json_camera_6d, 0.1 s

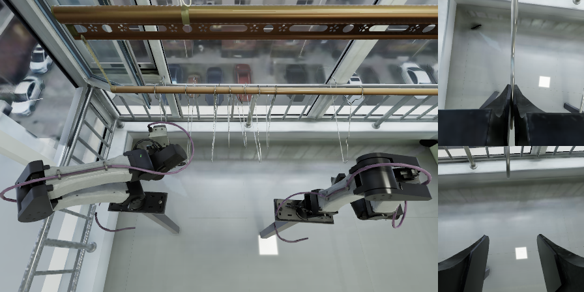R 492 134 897, 7 -61 79, 100 3 -6, 60. L -204 36 868, -7 -40 91, 99 -10 4, 2. Camera 857, 0 -46 -89
{"right": {"position": [0.492, 0.134, 0.897], "rotation": [-0.018, -0.791, -0.611, 0.998, 0.027, -0.064], "gripper": 0.060}, "left": {"position": [-0.204, 0.036, 0.868], "rotation": [-0.079, -0.911, -0.404, 0.994, -0.102, 0.037], "gripper": 0.002}}

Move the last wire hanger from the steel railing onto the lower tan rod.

{"right": {"position": [0.492, 0.134, 0.897], "rotation": [-0.018, -0.791, -0.612, 0.998, 0.027, -0.064], "gripper": 0.061}, "left": {"position": [-0.204, 0.040, 0.869], "rotation": [-0.072, -0.922, -0.380, 0.995, -0.094, 0.038], "gripper": 0.000}}
